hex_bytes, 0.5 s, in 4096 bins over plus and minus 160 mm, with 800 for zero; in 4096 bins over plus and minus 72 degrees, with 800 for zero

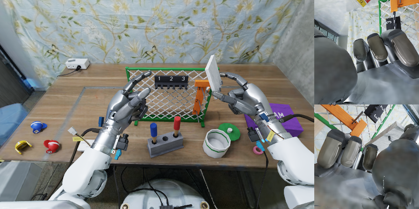R 183 335 385, -91 8 41, -41 -4 -91, 84, tips -65 -114 236, -68 -219 235, -22 -139 139, -2 -145 134, 13 -153 126. L -23 274 328, 89 -44 11, 2 27 96, 92, tips -64 120 217, -69 231 217, -21 151 135, -3 156 125, 14 163 110. Camera 630, -2 73 69, 100 2 0

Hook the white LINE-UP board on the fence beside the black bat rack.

6FFBF5C1166273E9168D38008008008008008008008008008008008008008008008028077F27FA80480302B800800800800800800800800800800800800800800800
